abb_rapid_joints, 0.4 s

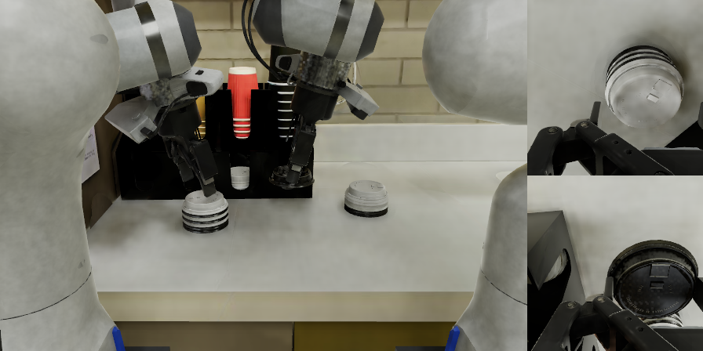R joints -1 4 24 -147 29 156 -91, 425 -29 90, 2 25 -97, -100 7 0, 74. L joints -34 -4 20 -162 -34 166 73, 394 141 75, 14 -19 -97, 83 56 1, 87. Camera -322 14 352, 94 1 -34, 1 -100 -1
T_ROB_R: MoveAbsJ [-0.7,4.0,23.6,-147.4,29.1,156.0,-90.5], vmax, fine, tool0;
T_ROB_R: g_MoveTo 74.1;
T_ROB_L: MoveAbsJ [-34.1,-4.3,20.2,-161.8,-33.8,165.6,73.1], vmax, fine, tool0;
T_ROB_L: g_MoveTo 87.1;

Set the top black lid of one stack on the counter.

T_ROB_R: MoveAbsJ [1.3,10.0,23.3,-146.7,26.6,161.5,-87.0], vmax, fine, tool0;
T_ROB_R: g_MoveTo 34.5;
T_ROB_L: MoveAbsJ [-34.9,-1.8,21.8,-158.7,-37.8,161.1,88.3], vmax, fine, tool0;
